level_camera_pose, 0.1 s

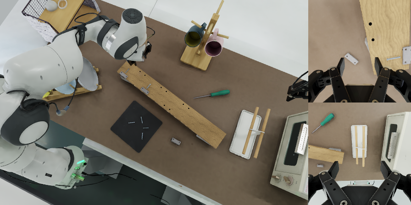R 490 598 148, 2 100 -7, 91 -5 -41, 88. L -72 879 453, 0 100 3, -79 2 -62, 63. Camera 979, 0 97 25, 100 0 0
R623650287502600493591495459088 L482720363500600503421502438063

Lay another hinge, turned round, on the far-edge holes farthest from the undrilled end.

L482723369500600500408500460062
